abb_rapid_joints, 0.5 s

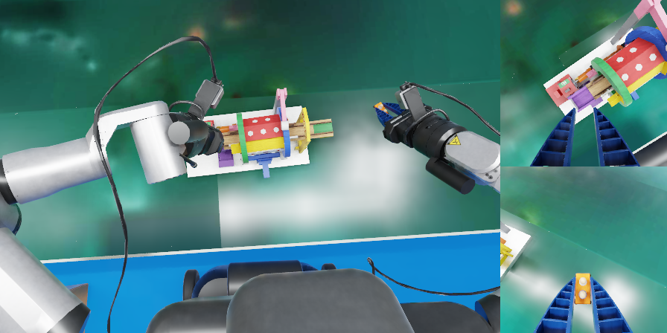R joints -52 -82 87 -92 33 0 26, 455 -336 123, 61 31 -73, 46 -89 2, 19. L joints -85 65 -85 -115 72 57 42, 401 102 222, 28 -22 -93, -49 -87 6, 24. Camera 184 21 1071, 15 -1 -99, -6 -100 0
T_ROB_R: MoveAbsJ [-51.8,-82.0,87.4,-91.8,32.8,-0.3,25.6], vmax, fine, tool0;
T_ROB_R: g_MoveTo 19.3;
T_ROB_L: MoveAbsJ [-85.5,64.7,-84.8,-115.5,72.3,56.8,41.9], vmax, fine, tool0;
T_ROB_L: g_MoveTo 23.7;

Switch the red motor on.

T_ROB_R: MoveAbsJ [-54.0,-78.6,76.4,-84.6,39.3,-31.7,9.7], vmax, fine, tool0;
T_ROB_R: g_MoveTo 0.0;
T_ROB_L: MoveAbsJ [-85.8,46.2,-85.3,-81.1,88.6,70.0,37.9], vmax, fine, tool0;
T_ROB_L: g_MoveTo 22.8;
